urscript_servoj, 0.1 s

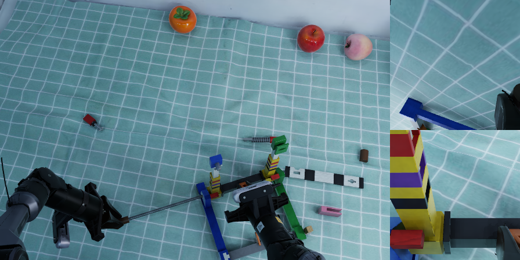R joints 47 95 -26 31 -33 -16, 292 -71 73, 73 37 -57, 45 -89 -1, 16. L joints 15 83 -29 -41 59 -83, 172 216 61, -5 -58 -81, 84 42 -35, 16. Camera -5 3 1022, 41 6 -91, 15 -99 0
servoj([0.8185, 1.6642, -0.4535, 0.5347, -0.5749, -0.2833]) # right
rq_move(214) # right
servoj([0.2691, 1.4518, -0.5043, -0.7097, 1.0365, -1.4435]) # left
rq_move(215) # left

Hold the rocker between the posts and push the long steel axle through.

rq_move(255) # right
servoj([0.2390, 1.4620, -0.5104, -0.7194, 1.0243, -1.4576]) # left
rq_move(255) # left
